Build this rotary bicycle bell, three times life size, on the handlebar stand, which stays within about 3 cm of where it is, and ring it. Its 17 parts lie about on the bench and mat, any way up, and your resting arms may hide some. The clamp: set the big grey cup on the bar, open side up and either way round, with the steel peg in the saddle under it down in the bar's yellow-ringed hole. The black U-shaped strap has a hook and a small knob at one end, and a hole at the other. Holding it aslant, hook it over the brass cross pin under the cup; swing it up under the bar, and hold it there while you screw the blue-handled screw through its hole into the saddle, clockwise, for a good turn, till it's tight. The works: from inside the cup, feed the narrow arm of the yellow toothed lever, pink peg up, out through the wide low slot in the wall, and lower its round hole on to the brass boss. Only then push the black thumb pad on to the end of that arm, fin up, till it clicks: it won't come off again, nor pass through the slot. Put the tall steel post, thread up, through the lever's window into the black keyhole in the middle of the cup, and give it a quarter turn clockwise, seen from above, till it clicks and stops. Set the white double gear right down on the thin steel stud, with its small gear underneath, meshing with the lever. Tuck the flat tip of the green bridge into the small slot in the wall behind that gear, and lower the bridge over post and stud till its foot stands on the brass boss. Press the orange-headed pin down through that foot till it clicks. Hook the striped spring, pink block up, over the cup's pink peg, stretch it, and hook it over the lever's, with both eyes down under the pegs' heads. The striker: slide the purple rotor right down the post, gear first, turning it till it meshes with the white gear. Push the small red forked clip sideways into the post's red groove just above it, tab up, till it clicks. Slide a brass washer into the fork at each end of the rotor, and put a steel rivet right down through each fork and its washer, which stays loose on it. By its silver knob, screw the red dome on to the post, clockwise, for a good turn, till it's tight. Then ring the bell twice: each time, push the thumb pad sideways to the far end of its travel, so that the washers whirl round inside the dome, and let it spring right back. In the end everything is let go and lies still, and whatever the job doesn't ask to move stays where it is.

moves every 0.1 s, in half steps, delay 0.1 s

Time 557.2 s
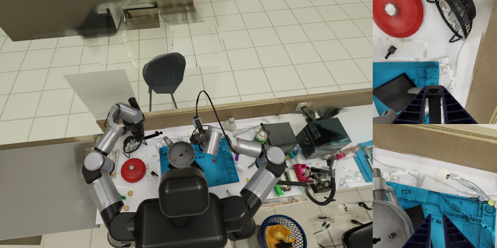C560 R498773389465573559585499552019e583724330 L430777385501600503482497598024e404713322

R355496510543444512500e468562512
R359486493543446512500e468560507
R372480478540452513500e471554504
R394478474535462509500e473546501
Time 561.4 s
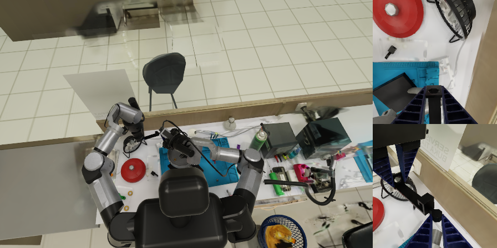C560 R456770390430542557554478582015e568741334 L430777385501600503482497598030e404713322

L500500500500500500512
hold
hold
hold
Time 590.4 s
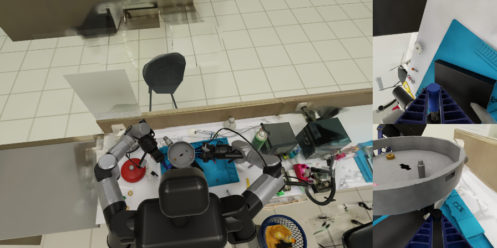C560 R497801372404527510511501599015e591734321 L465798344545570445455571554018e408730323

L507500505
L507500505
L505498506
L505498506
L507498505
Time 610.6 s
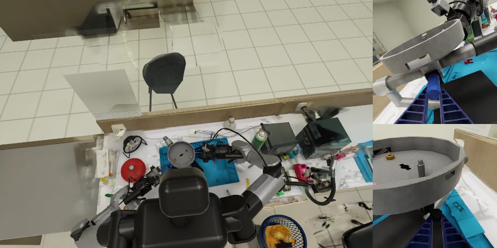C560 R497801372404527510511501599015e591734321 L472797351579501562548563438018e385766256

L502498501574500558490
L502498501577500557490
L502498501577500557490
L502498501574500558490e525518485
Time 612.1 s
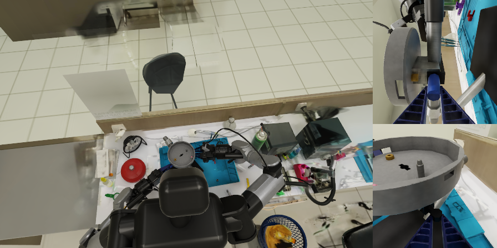C560 R497801372404527510511501599015e591734321 L472797352578500562501600498031e392772250

hold
hold
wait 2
L477498480
L454498461
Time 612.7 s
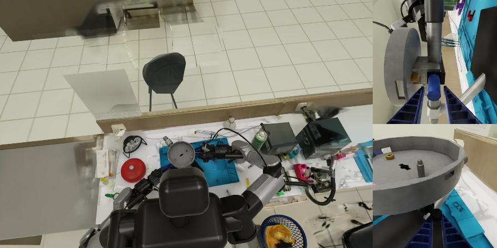C560 R497801372404527510511501599015e591734321 L471796350579500562501600499032e391771249

L456502465
L500474461492510494500
L535446449483520489500
L557434445480524486500
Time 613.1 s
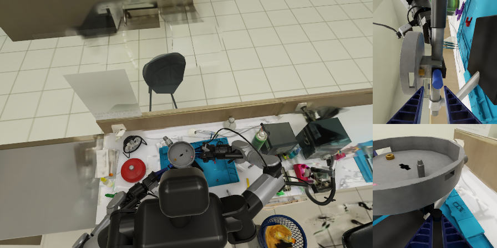C560 R497801372404527510511501599015e591734321 L469792341582501557504600492032e386765246

L568432450480526486500
L572428462480526486500
L572426472480526486500
L568426496481528485500
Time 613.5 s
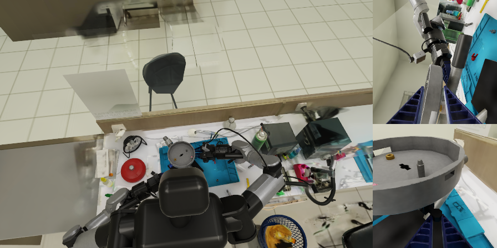C560 R497801372404527510511501599014e591734321 L485776333592499538512595473032e378757259

L565428515481528485500
L558432542482526488500
L555436557482524488500
L548440572483522489500
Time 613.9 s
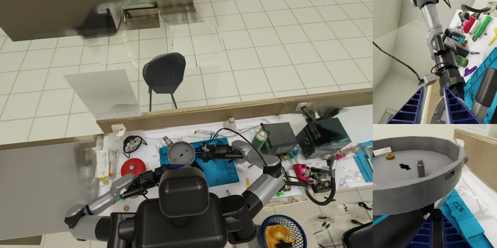C560 R497801372404527510511501599014e591734321 L495764340597494523515589458032e379753278

L543446578485520490500
L533456576488516492500
L528462565490514493500
L522470556491512496500e537476566
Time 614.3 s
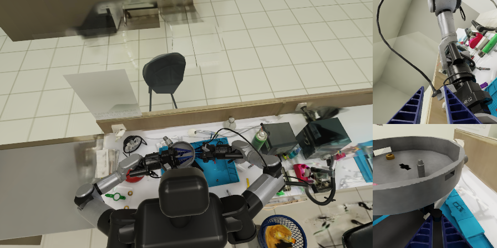C560 R497801372404527510511501599014e591734321 L503753355599489510515583447032e386750298

L516482537494506498500
L511486530495504497500
L514486526493506495500
L511484530495506497500
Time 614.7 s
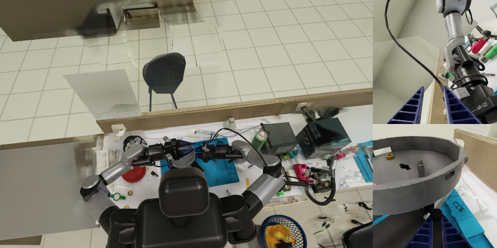C560 R497801372404527510511501599015e591734321 L506749361599487506514581443032e391747306

L509486523497504498500
L506490519496504499500
L507492515
L505494513497502498500
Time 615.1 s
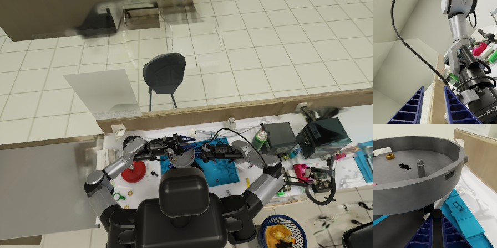C560 R497801372404527510511501599015e591734321 L508747365599486504514580441032e395746310

L505494511
L505494513497502498500
L505492513
L503494509
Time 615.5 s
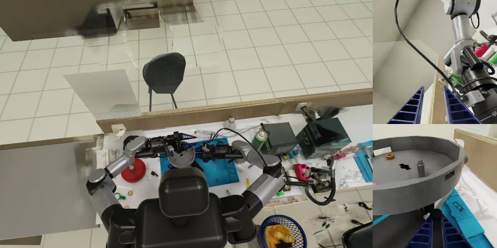C560 R497801372404527510511501599015e591734321 L509746367599485503514579440032e397746312

L502498504
hold
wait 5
R500500500500500500516
R500500500500500500516
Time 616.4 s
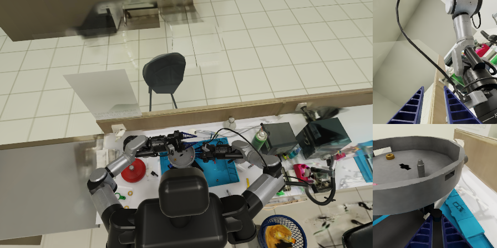C560 R497801372404527511511501599017e591734321 L509746367599485503514578439032e398746312

R498500499500500500513
R497498498
R498498496
R498498496
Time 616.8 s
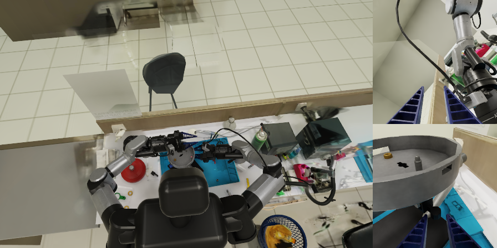C560 R498802372404528511512500599029e593733320 L509746367599485503514578439032e398746312

R498498496
R497496498
R497496498
R497498498
R497498498
R497496498
R497496498
R495496497
R495496497
R495496497
R497496498
R497496498
R497498498
R497498498
R539486493e520486485
R616460480e551454457
R637454477e557444449
R571476485e529470471
R511494491
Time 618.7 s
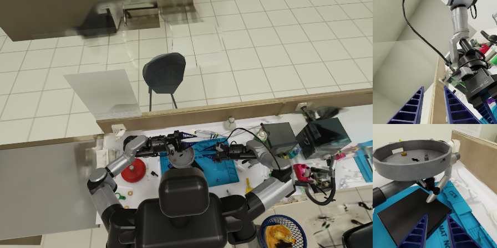C560 R518795369405528511512500599029e599727314 L509746367599485503514578439032e398746312

R495496497
R497496498
R497496498
R497496498
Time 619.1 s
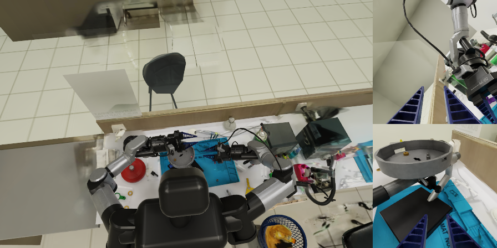C560 R517795368404528511511501599029e600726314 L509746367599485503514578439032e398746312

hold
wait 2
R497496505499502502500e500500500
R495492518496508502500e501500498
R493486534491518503500e502500497
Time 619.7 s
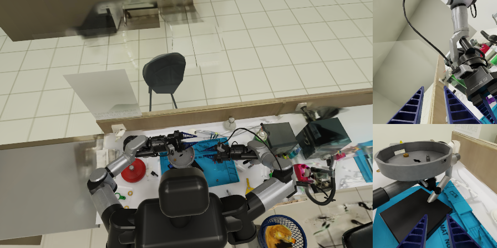C560 R517794371405527515516503599029e600726313 L509746367599485503514578439032e398746312

R491478549485526507500e505498493
R491470559479534510500e505498493
R493464570474540514500e507496490
R497458575470544516500e507496490
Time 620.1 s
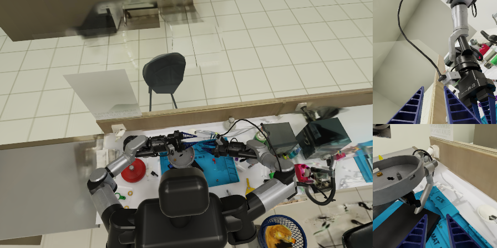C560 R516789382408524532537518591029e601726312 L509746367599485503514578439032e398746312

R504458575465548520500e508496488
R509454572460550523500e509494487
R514458565456552526500e509494487
R518458558454552529500e509492487
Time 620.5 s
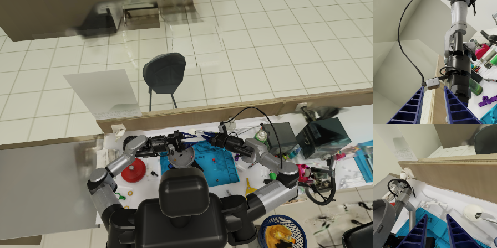C560 R518780399422524558561550561029e603725310 L509746367599485503514578439032e398746312

R522466546452550531500e508492488
R525470534452550531500e509490487
R525476520450548531500e509490487
R524482504450546531500e509488487
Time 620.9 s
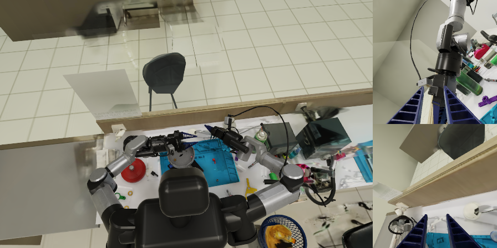C560 R525774407443536574559581506029e605723307 L509746367599485503514578439032e398746312

R522488493454542529500e508488488
R519492484458540527500e508490488
R519498476460536523500e505492489
R513498470463532518500e505492489
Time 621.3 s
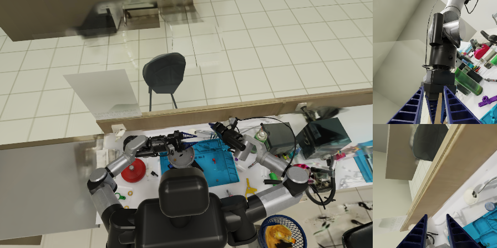C560 R529773404456549576541586468029e606721305 L509746367599485503514578439032e398746312

R514502469467530516500e506492492
R510500468474524514500e505492493
R510504471477518509500e505494493
R505500479484514506500e502496497
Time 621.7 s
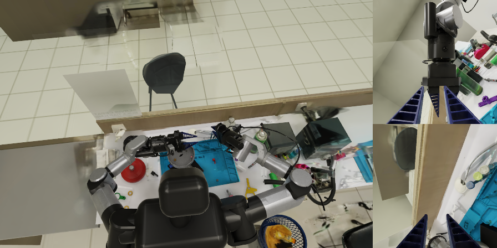C560 R532774397465562571523579443029e607719303 L509746367599485503514578439032e398746312

R503500488492508504500e501498498
R499500494e501498498
hold
hold
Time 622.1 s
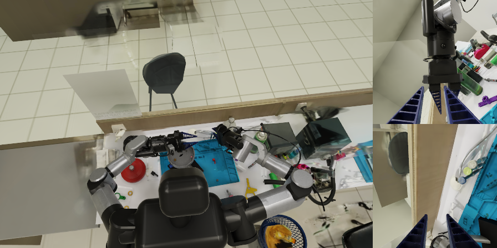C560 R532774396466563570521578441029e607719303 L509746367599485503514578439032e398746312

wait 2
R501502498497502501500e500502500
R509514494493508503500e500508500
R515528489485516507500e501516496
R524546480479526510500e502524494
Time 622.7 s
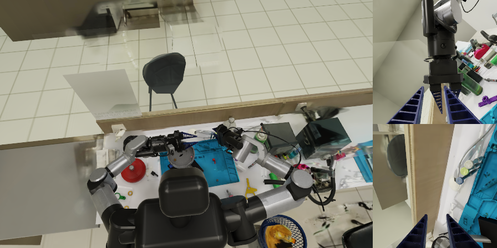C560 R535778395470567568513574434029e607721302 L509746367599485503514578439032e398746312

R532554474474534514500e501530491
R540564462468538515500e503534485
R549570453464546517500e504538481
R556572446463554516500e501542477
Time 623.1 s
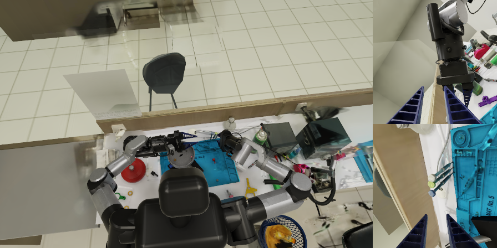C560 R542790388480577560487559420029e608727299 L509746367599485503514578439032e398746312

R563574436463560516500e502546472
R569574428463564516500e502544465
R575572418462566513500e501544460
R577566412464570510500e501542457
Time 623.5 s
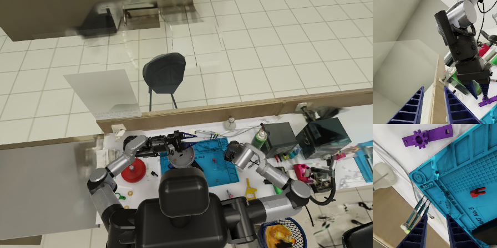C560 R557805373496591542444533424029e608736293 L509746367599485503514578439032e398746312

R577560405466572508500e499538451
R576552399468570505500e499534448
R574544398472568502500e499528448
R568536401474562499500e498524450
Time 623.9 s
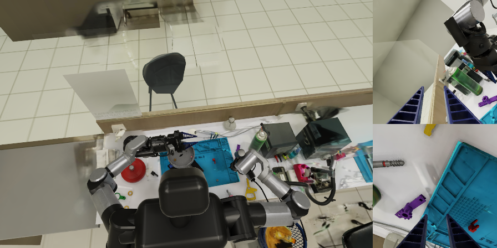C560 R575817351509598516409515462029e608743282 L509746367599485503514578439032e398746312

R562528406476556496500e497520454
R552520417482550495500e497516459
R541514429486540495500e496512463
R530510445488530497500e498508472
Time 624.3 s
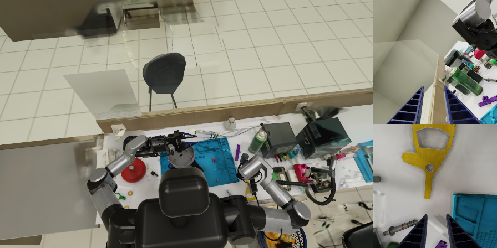C560 R584820336515599501402515490029e607746276 L509746367599485503514578439032e398746312

R520504468492518497500e499504484
R509502487498508499500e500502493
R503502495
hold
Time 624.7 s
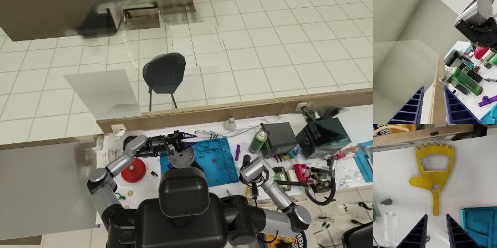C560 R586821332516599497401516498029e607747273 L509746367599485503514578439032e398746312

hold
hold
R501510498
R503518499
R502522497497500501500e507486505
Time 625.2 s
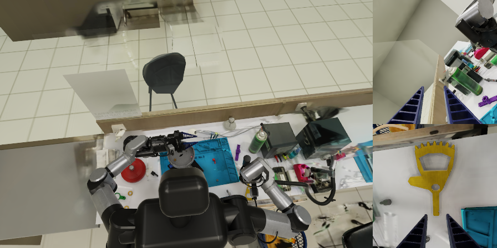C560 R586823332516599497401515498029e607746273 L509746367599485503514578439032e398746312

R504520498e510480507
R507516497499500502500
R504514498
R505514496
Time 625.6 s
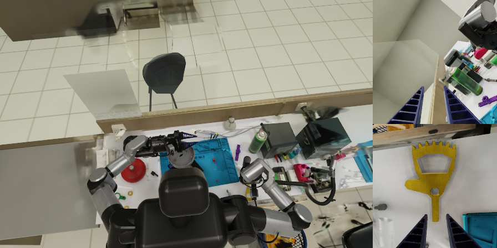C560 R587826332515599497401515498029e608745273 L509746367599485503514578439032e398746312

R504514498
R502512497
R502510497e503492502
R501510498e503492502
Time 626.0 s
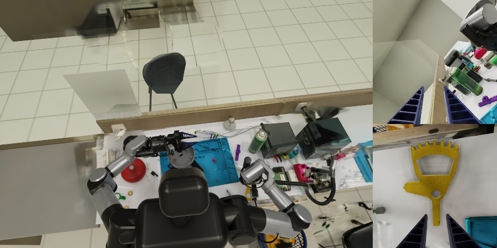C560 R587828332514599497401514498029e607746273 L509746367599485503514578439032e398746312

R504508498
R503508499
R503508499
R501508498
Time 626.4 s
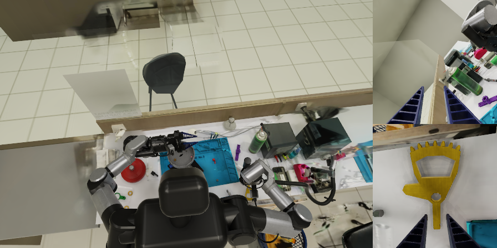C560 R588830332515599497401515498029e608745273 L509746367599485503514578439032e398746312

R501508498
R501508498
R503508499
R502510501
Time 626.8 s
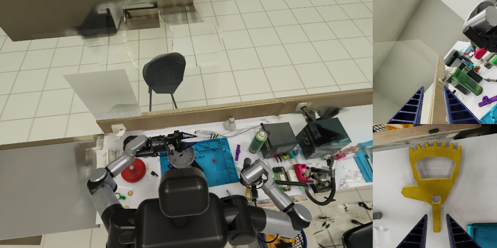C560 R588831331515599497401515498029e607746273 L509746367599485503514578439032e398746312

R500510500
R500508500
R501504498
R501504498
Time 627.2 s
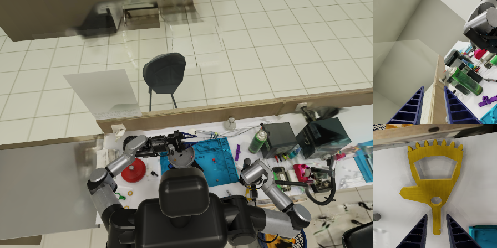C560 R588832332515599497401514498029e607746273 L509746367599485503514578439032e398746312

R501504498
R501504498
R501504498
R501504498
R501504498
R501504498
R501504498
R501504498
R501504498
R501504498
R501504498
R501504498
R501502498
R501500498
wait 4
R501502498499500502471
R501502498499500502471
R503500499500500500484
R502500501500500500489
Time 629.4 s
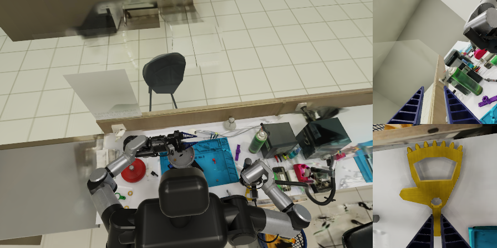C560 R588832331514599496401514498012e608745273 L509746367599485503514578439032e398746312

R500500500500500500489
R500500500500500500489
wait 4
R502474501e506486502
R498420499e518454505
R493380495499494497490e526428508
R493400493499490494490e520440509
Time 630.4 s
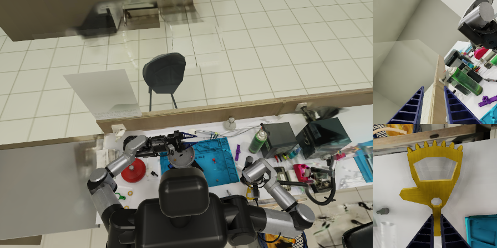C560 R587818330514599495401514497012e610740273 L509746367599485503514578439032e398746312

R497454498501494496490e507472505
R498490499
hold
hold
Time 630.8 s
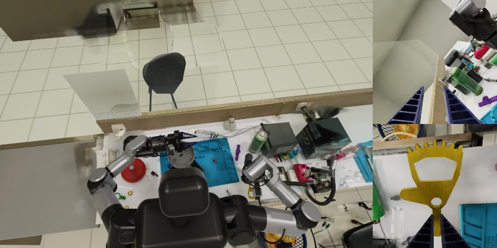C560 R587813330516599496401515494012e611735274 L509746367599485503514578439032e398746312

hold
R497500505501504503490e499504502
R484502516499512512490e495514507
R467502533499524523490e490528518
R448498552501534534490e486538527
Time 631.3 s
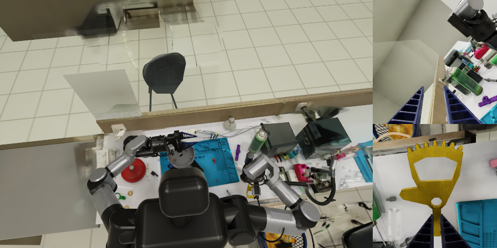C560 R583813333507600494400507503012e610738276 L509746367599485503514578439032e398746312

R425490567497542547490e481546538
R402474586497544558490e474550552
R382454601495542567490e466552564
R366428607492540575490e459548574
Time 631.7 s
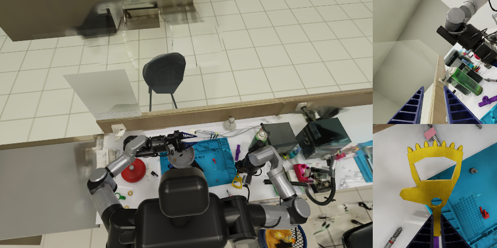C560 R559806351458590495415462537012e604748288 L509746367599485503514578439032e398746312

R358400609488534581490e454542582
R360376605485526582490e447532588
R373360597485520579490e443522587
R389352584485512575490e443514580
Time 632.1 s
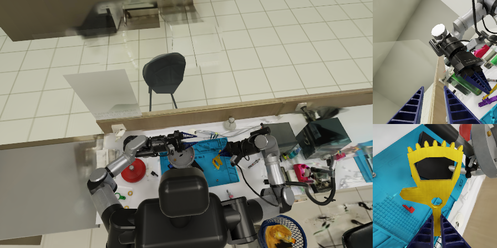C560 R531780371414551499457429555012e594754303 L509746367599485503514578439032e398746312

R409358569485506568490e446504572
R431374552486502556490e454498560
R452406535489500541490e463496543
R472442520494498523490e478496526
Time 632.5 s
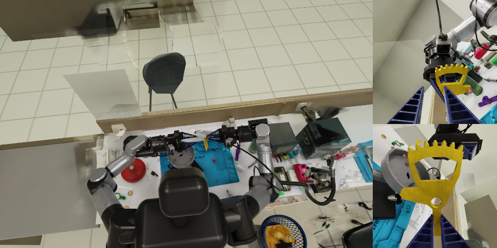C560 R518757380402518497484423562012e586755313 L509746367599485503514578439032e398746312

R489478509499500509490e490498510
R496494502
hold
hold
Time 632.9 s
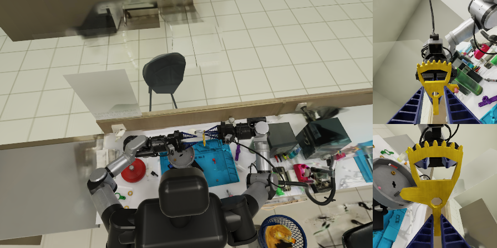C560 R518756380401515497486423562012e585755315 L509746367599485503514578439032e398746312

hold
L507498500498502499540
L513498499498502499540
L517498500498500499530
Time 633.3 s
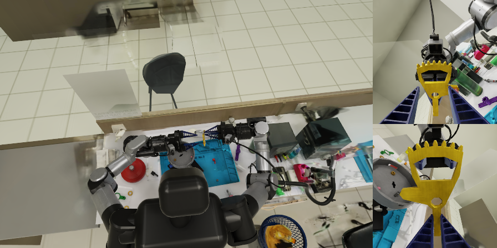C560 R517756380401515497486423562012e585755315 L510746367599484502514578439064e399746313

L516500501500500500511
L517500500
L516500501
L512502501
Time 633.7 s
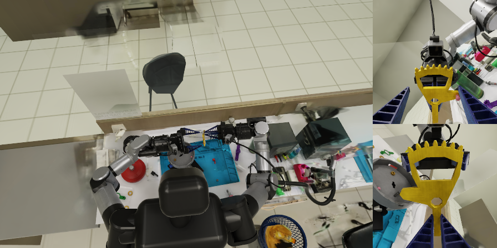C560 R517756380401515497486423562012e585755315 L513745367599484502514578439075e401746314

L509500501
L511500502
L513500502
L514500500498500499500
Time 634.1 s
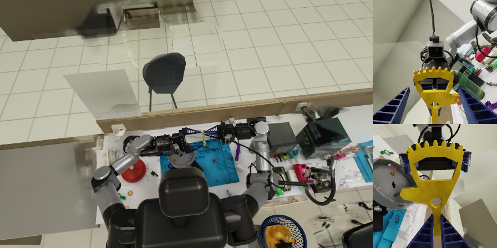C560 R517756380401515497486423562012e585755315 L516745367599483502514578439075e402746315

L512500501
L506500502
hold
hold
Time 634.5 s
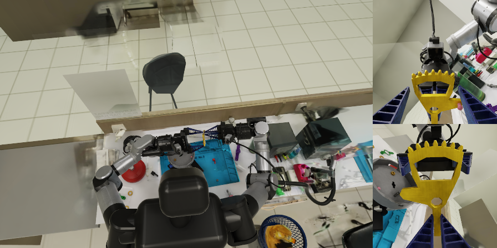C560 R517756380401515497486423562012e585755315 L517745367599483502514577438075e403747315

hold
L500502500500500500460
L500502500500500500460
L500500500500500500460
L498500499500500500460
